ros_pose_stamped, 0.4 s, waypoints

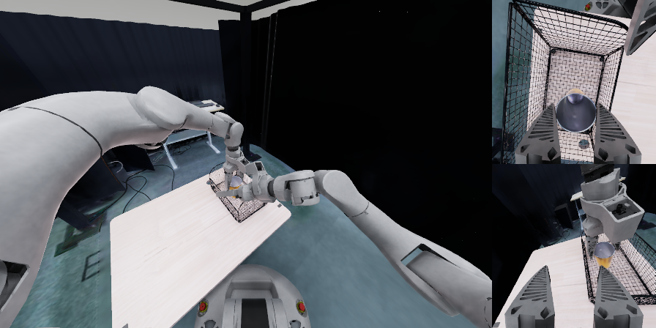R 456 97 224, 47 65 -60, 57 -74 -35, 119. L 603 94 115, 0 2 -100, -73 69 1, 100. Base. Camera 51 26 694, 79 0 -62, 0 -100 0
right_pose: {position: {x: 0.4558, y: 0.0972, z: 0.2243}, orientation: {x: -0.868, y: -0.217, z: -0.344, w: 0.287}}
right_gripper: {position: 0.1190}
left_pose: {position: {x: 0.6028, y: 0.0944, z: 0.1152}, orientation: {x: -0.396, y: 0.918, z: 0.011, w: 0.006}}
left_gripper: {position: 0.0999}
base: {forward: 0.0000, left: 0.0000, turn_left: 0.000}

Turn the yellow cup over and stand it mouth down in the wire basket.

right_pose: {position: {x: 0.4839, y: 0.0532, z: 0.2686}, orientation: {x: -0.832, y: -0.138, z: -0.249, w: 0.476}}
right_gripper: {position: 0.1199}
left_pose: {position: {x: 0.5834, y: 0.1209, z: 0.2037}, orientation: {x: -0.329, y: 0.927, z: -0.177, w: 0.016}}
left_gripper: {position: 0.0605}
